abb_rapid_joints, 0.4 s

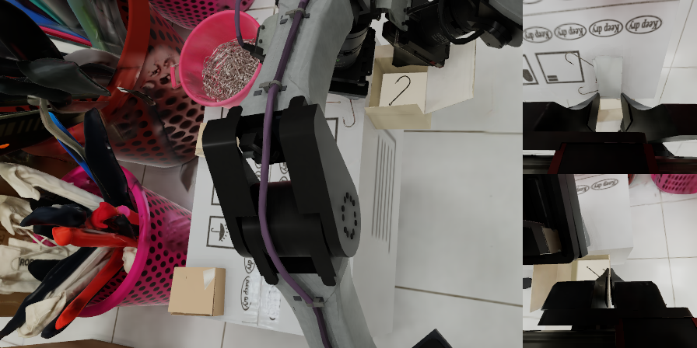R joints 4 114 33 41 -36 -18, 366 -105 -28, 59 62 -51, 67 -73 -12, 2. L joints -40 132 104 -60 -26 -82, 369 -33 20, 31 32 -90, 67 -74 -3, 42. Camera 0 5 697, 46 20 -86, -55 -70 -46
T_ROB_R: MoveAbsJ [3.7,113.6,33.0,41.1,-35.7,-17.8], vmax, fine, tool0;
T_ROB_R: g_MoveTo 1.8;
T_ROB_L: MoveAbsJ [-40.1,132.1,104.4,-60.4,-26.4,-81.7], vmax, fine, tool0;
T_ROB_L: g_MoveTo 41.9;

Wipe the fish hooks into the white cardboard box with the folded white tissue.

T_ROB_R: MoveAbsJ [3.7,113.4,33.0,41.3,-36.0,-17.9], vmax, fine, tool0;
T_ROB_R: g_MoveTo 0.3;
T_ROB_L: MoveAbsJ [-38.0,128.1,104.7,-68.7,-30.7,-88.8], vmax, fine, tool0;
T_ROB_L: g_MoveTo 0.0;
